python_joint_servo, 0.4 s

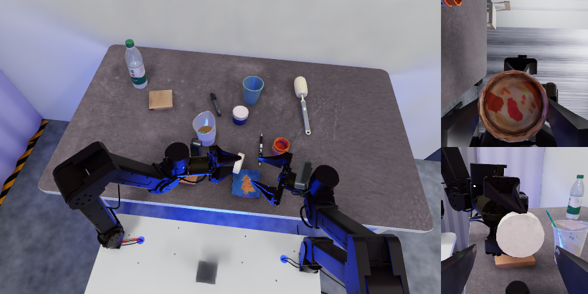R joints 7 63 10 53 -69 -2, 207 -120 176, 25 97 -1, 97 -25 0, 80. L joints -45 95 31 62 33 -90, 226 -55 169, 21 -98 -3, 3 -2 100, 64. Camera -159 -29 879, 52 3 -85, 11 -99 3
right.servo_j([0.123, 1.107, 0.168, 0.933, -1.204, -0.032])
right.gripper.move(0.080)
left.servo_j([-0.788, 1.656, 0.538, 1.078, 0.576, -1.578])
left.gripper.move(0.064)

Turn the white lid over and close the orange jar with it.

right.servo_j([0.125, 1.103, 0.164, 0.938, -1.189, -0.026])
left.servo_j([-0.789, 1.649, 0.536, 1.089, 0.586, -1.578])
left.gripper.move(0.053)
